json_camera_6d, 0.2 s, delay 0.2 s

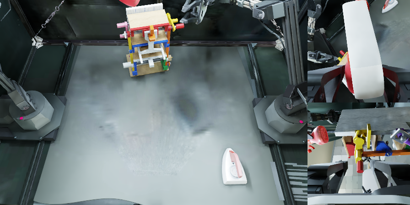R 113 -330 881, -74 55 -38, 1 58 82, 39. L -79 -316 636, 63 47 62, -56 83 -7, 46. Camera 810, -1 -54 -84
{"right": {"position": [0.113, -0.330, 0.881], "rotation": [-0.668, -0.602, 0.436, 0.013, 0.577, 0.817], "gripper": 0.039}, "left": {"position": [-0.079, -0.316, 0.636], "rotation": [0.546, 0.302, -0.782, -0.558, 0.827, -0.070], "gripper": 0.046}}

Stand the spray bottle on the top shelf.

{"right": {"position": [0.113, -0.330, 0.881], "rotation": [-0.669, -0.602, 0.437, 0.014, 0.578, 0.816], "gripper": 0.039}, "left": {"position": [-0.032, -0.329, 0.684], "rotation": [0.583, 0.111, -0.805, -0.548, 0.785, -0.289], "gripper": 0.001}}
